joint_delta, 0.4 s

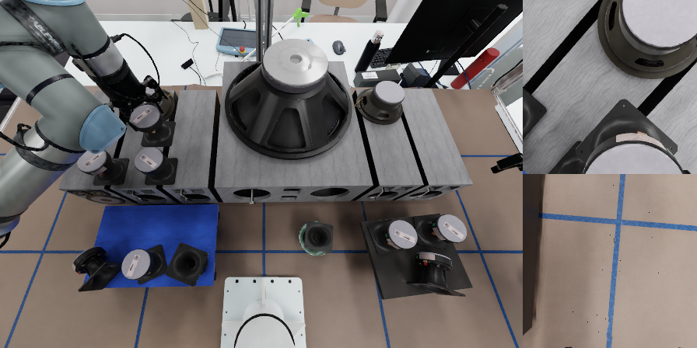R joints 87 -98 99 -86 133 2, 443 -808 186, 0 -3 -100, 7 -100 3, 88. L joints -63 -125 -114 -58 -129 -83, 534 321 335, 1 0 -100, 71 -71 0, 81. Camera 165 11 811, 39 -1 -92, -1 -100 1

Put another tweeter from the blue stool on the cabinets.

L524528517439511473460
